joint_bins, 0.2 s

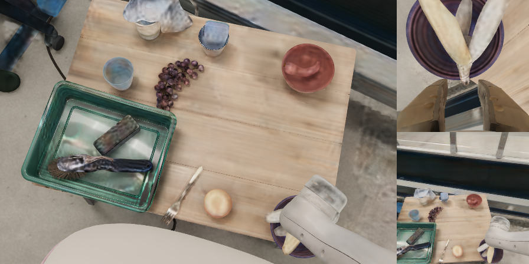R joints -20 21 49 124 -45 49 -68, 380 -235 113, 20 -23 -95, 77 64 0, 45. Camera 146 10 1307, 30 6 -95, 20 -98 0

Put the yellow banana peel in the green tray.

129 137 127 130 116 125 139 86
